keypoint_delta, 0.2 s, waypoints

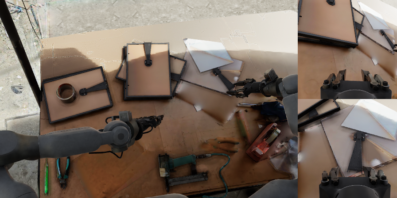R 394 1182 529, -53 79 32, 67 15 73, 63. L 40 1108 364, 50 71 49, 84 -53 -10, 41. Camera 1207, 0 93 37, 100 0 0

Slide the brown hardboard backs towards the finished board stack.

R504506478505504487492505486 L524506498504498498497505494
